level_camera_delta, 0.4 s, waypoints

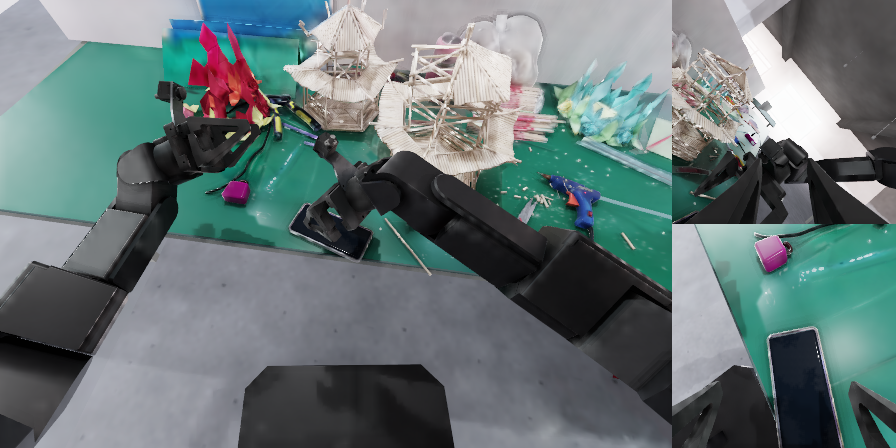R -16 447 295, -59 76 26, 57 17 80, 98. L -129 305 334, 93 -30 19, -12 -78 -62, 35. Base. Camera 550, 0 87 50, 100 0 0

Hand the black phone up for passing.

R506525504506479472502 L500500500500500500501 B500500500
